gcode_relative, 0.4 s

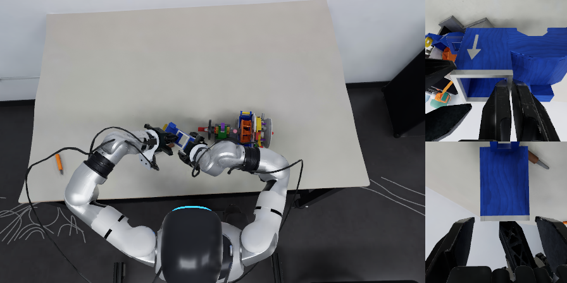R 296 44 183, 57 45 -69, -79 52 -31, 57. L 323 79 165, 36 -56 -75, 61 75 -26, 3. Camera -10 -36 1051, 34 0 -94, -1 -100 -1

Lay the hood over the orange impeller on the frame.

T1 G91 G1 X1.3 Y0.7 Z-2.4 A0.0 B-0.4 C0.2 S58.0
T2 G91 G1 X0.0 Y0.0 Z0.0 A0.0 B0.0 C0.0 S0.0
